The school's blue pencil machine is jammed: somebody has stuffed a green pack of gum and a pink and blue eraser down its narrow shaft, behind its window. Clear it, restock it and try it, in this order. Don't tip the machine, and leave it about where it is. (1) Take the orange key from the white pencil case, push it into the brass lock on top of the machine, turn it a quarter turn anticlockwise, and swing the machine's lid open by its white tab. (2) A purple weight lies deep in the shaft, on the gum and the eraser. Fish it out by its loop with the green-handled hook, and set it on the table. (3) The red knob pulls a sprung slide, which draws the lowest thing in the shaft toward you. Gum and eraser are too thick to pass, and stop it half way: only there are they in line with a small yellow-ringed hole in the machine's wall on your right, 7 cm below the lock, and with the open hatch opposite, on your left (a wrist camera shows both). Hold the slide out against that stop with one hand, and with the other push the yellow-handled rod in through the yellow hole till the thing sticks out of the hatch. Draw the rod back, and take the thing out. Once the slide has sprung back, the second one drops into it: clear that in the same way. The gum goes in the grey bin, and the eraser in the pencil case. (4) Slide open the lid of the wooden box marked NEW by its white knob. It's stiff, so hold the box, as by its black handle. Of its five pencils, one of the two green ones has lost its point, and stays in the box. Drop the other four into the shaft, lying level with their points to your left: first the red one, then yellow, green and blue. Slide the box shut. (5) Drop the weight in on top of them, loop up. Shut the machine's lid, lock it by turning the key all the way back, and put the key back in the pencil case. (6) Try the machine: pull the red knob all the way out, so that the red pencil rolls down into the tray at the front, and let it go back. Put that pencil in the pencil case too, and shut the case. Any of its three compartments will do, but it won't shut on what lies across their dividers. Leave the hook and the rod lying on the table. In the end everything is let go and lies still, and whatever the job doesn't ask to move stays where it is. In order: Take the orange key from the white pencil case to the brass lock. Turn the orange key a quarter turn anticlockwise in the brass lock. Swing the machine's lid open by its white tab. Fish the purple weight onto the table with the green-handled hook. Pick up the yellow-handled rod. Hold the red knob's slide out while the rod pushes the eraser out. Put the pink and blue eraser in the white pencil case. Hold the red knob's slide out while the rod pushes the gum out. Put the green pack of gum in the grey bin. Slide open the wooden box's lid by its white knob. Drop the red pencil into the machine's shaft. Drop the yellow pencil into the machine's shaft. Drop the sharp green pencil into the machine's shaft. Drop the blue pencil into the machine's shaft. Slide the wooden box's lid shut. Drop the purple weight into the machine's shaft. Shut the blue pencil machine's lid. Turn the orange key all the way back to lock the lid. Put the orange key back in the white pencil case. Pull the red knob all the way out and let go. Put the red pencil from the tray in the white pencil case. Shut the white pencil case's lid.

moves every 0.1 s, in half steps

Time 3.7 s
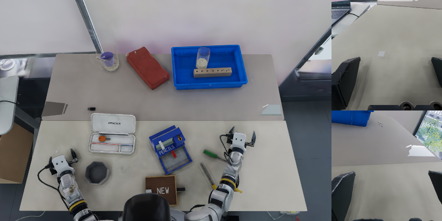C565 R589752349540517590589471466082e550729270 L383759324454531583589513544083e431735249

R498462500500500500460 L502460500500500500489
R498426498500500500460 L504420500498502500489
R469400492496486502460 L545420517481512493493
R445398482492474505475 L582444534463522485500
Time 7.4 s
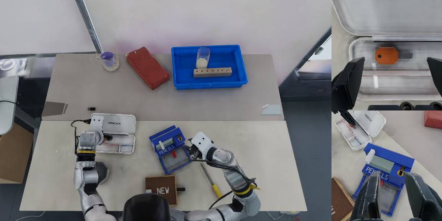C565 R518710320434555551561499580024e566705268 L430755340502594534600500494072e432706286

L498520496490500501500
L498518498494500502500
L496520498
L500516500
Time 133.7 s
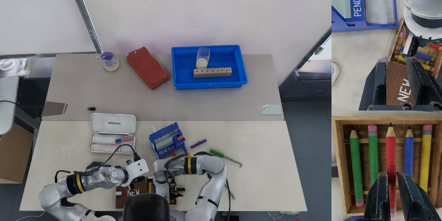C565 R496752282498596471400495493009e543699294 L481730294553582521538499407021e416685272

R526404530500524504492e541422485
R544406555500542504492e559420468
R560410579500560506492
R562416583497564508492
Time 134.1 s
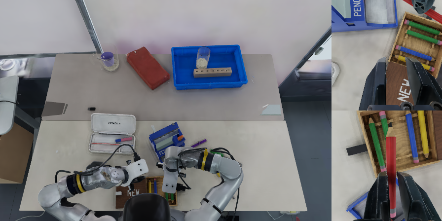C565 R505737293489596474402495520009e551687289 L481730294553582521538499407021e416685272

R559414595501566510492
R556412603503568508492
R523426616503574508492
R494436630505580510492e464470523
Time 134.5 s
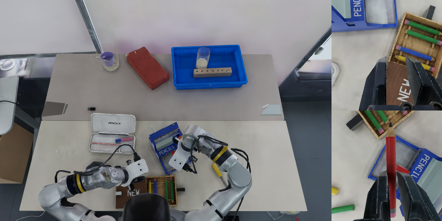C565 R512725311477596482419491557009e554683286 L481730294553582521538499407021e416685272

R458456633505582510492e437474543
R440474630503580508492
R448512598502562506492
R464528574504546504492
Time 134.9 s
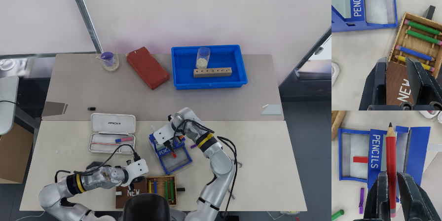C565 R502724330470595494447488584009e542682294 L481730294553582521538499407021e416685272

R491534541504526504492
R496538522504512502492
R505522512504506500492
R503512508
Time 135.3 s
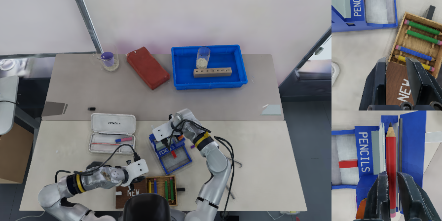C565 R501731333468595497454488588009e541685295 L481730294553582521538499407021e416685272

R500506506
R500506504
R500500504
R500494506
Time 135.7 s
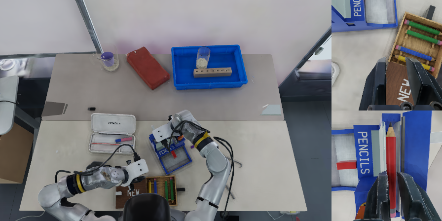C565 R501733333468595497454488588009e540686295 L481730294553582521538499407021e416685272

R502492506
R502492506
R502492506
R504492506
R502492506
R502492506
R500492504
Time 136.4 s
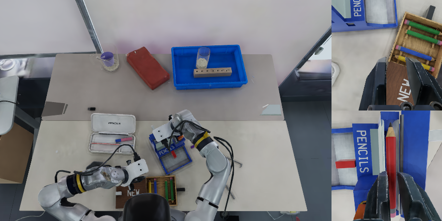C565 R501733333468595498454487588009e540686295 L481730294553582521538499407021e416685272

R498494502
R498496500
hold
hold
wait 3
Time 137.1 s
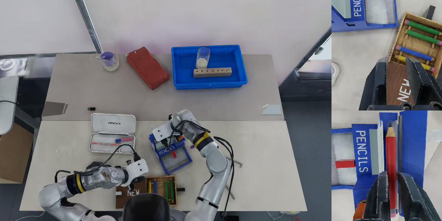C565 R501732333468595498454487588009e540685295 L481730294553582521538499407021e417685272

R500500500500500500514 L502510494500528504500
R500500500500500500512 L507520488501556508500
R500500500500500500509 L503528492503572512500
L500530496507574515500
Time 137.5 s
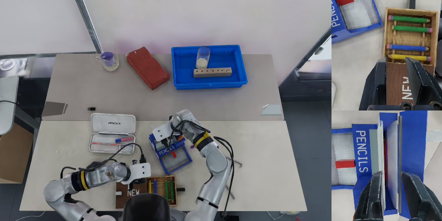C565 R501732333468595498454486588020e541685295 L482733291554584501506498400021e419688276

R510474501 L498530498507574515500
R518448501 L498532494505576514500
R534434476496504506500 L499532492503578514500
R542438451491510509500 L499534492503578514500
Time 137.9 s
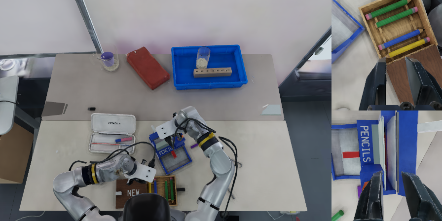C565 R507723332468595500457485589020e544682292 L483738289544587478461497408021e424691282

R549452415485514515500 L499534492503578512500
R550464401483516519500 L499532490503578512500
R570494419480518521500 L499530492503580512500
R580516446478518522500 L499530492503580512500
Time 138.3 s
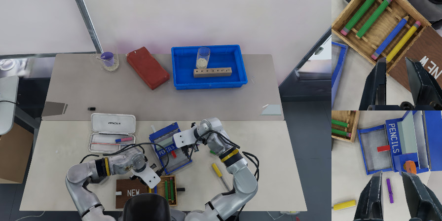C565 R520718319458591497470490595020e558679280 L484744287523589461423492436021e432694288

R594542483478518522500 L498530494501578512500
R598550509482518521500 L498530494501578512500
R602558526485518519500 L498528494501578512500
R606556530487520519500 L498528494501578510500e573496522
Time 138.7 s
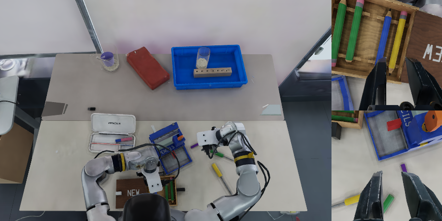C565 R536727320448585491481499598020e561684278 L485749285497590456403486479021e442698292

R571536521493514514500 L498518500502550506500e547488514
R543516511500510504500 L494508500500524504500
R518506499 L496502496
R508508497 L500498494
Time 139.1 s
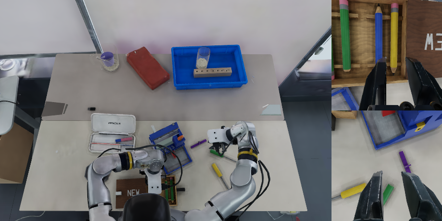C565 R543729322444583493486499599020e559686282 L484751285487590459402484494021e447696294

R502506498 L502496496
R502506498 L502496496
R502504498 L502496498
hold
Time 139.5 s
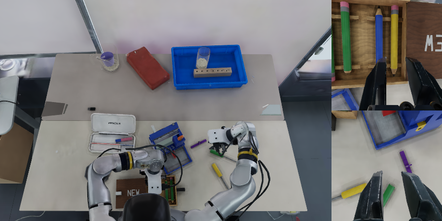C565 R543729322444583493486499599020e559686282 L484751285488590458401484495021e448696294

hold
hold
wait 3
L498512494502500500494
L495526490502500500494
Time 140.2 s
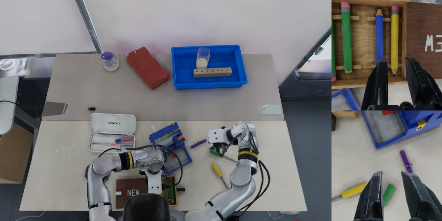C565 R544730322444583493486499599020e559686282 L485751285488590458401484495017e448696294

L495526492
L493526491e506488502
L493524491e510484503
L493524487
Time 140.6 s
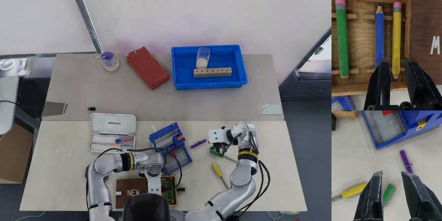C565 R544730322444583493486499599020e559686282 L484755284488591460401484494016e448695294

L493518487
L495516490
L495516490
L495516492e508494503
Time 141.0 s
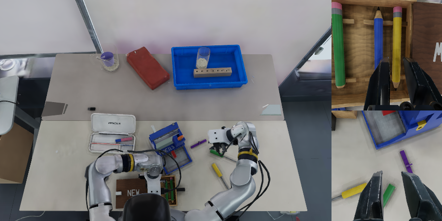C565 R544730322444583493486499599020e559686282 L484757282488590458401485494016e448696294

L494518494e510492503
L493518491
L495514492
L496508496
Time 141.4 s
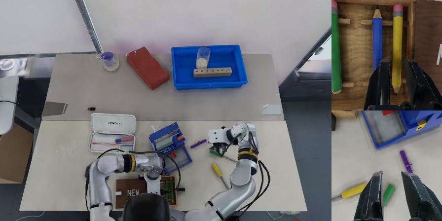C565 R544730322444583493486499599020e559686282 L483759282488590459401485494016e450695294

L496506496
L496506496
L496506496
L496504498
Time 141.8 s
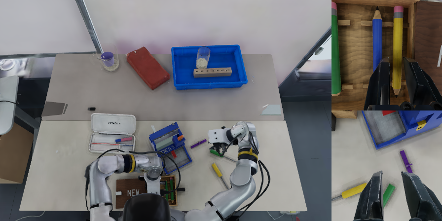C565 R544730322444583493486499599020e559686282 L483760281488590459401485494015e450695294

L496502500
hold
hold
L498502500500500500485
L500500500500500500485
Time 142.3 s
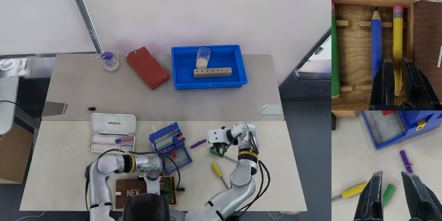C565 R544730322444583493486499599020e559686282 L483760281488590458401484494009e449695294

L502500500500500500492
L502500500500500500492
L502500500500500500492
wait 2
L504478500
L508458501
L514430499
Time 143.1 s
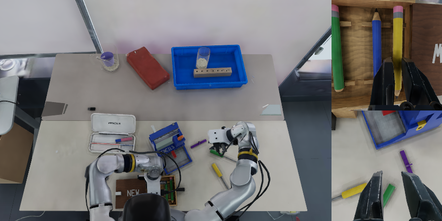C565 R544730322444583493486499599020e559686282 L483756282487590460402483495009e449692294

L516418499498496498492
L529418514503472488492
L540426525506448480492
L549440536510430475492e467452483
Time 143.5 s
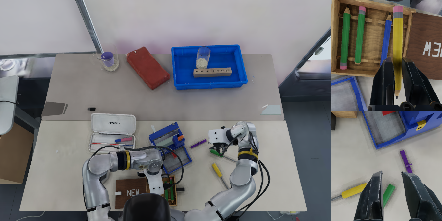C565 R544730322444583493486499599020e559686282 L488743285500592462403490476009e446684293

L553446540512426473492e471458484
L551450546512422475492
L551450548510420475492
L552448552512420477492
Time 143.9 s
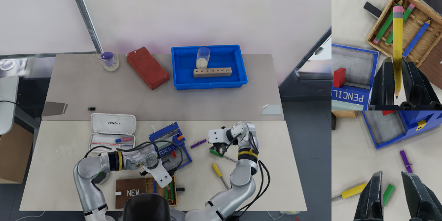C565 R544730322444583493486499599020e559686282 L496735293528593476424507436009e442678290

L550446554512420477492
L545448562509418481492
L539448567507416481492
L528452578505416484492
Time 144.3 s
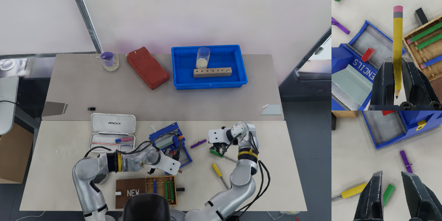C565 R544730322444583493486499599020e559686282 L504727303545590500463518409009e443674290

L520456586503416486492
L505464597501416492492e529508510
L494470602496414496492e535512513
L478478611492414501492
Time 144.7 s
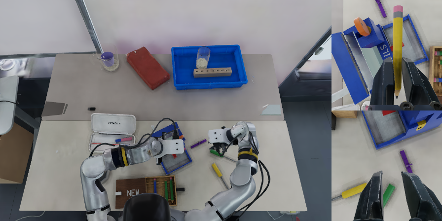C565 R544730322444583493486499599020e559686282 L506723318542588521510519402009e449675291

L469482616488416503492
L469508592490436503492
L473536566494454504492
L479544537498476502492
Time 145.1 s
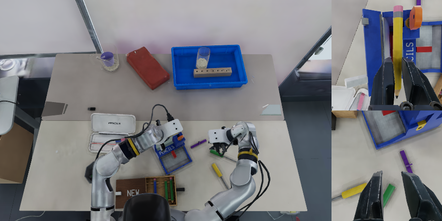C565 R544730322444583493486499599020e559686282 L502727331531591527542513410009e457678293

L489538519500490502492
L493522514
L497512510
L497508510506498500492
